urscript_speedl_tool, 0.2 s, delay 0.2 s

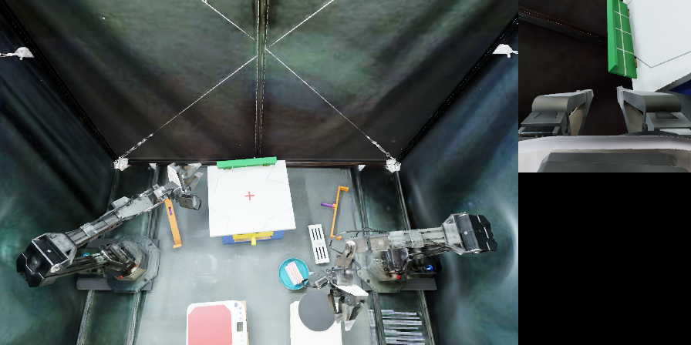R 252 973 18, -13 39 -91, 30 -86 -41, 34. L -192 1000 507, 71 26 66, 4 92 -40, 27. Camera 1238, 2 90 45, 100 -2 0

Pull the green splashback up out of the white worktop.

speedl(in_tool([-0.008, 0.063, 0.028, 0.11, -0.05, -0.12]), a=5) # right
rq_move(112) # right
speedl(in_tool([0.009, 0.023, 0.030, 0.32, 0.35, 0.50]), a=5) # left
rq_move(146) # left
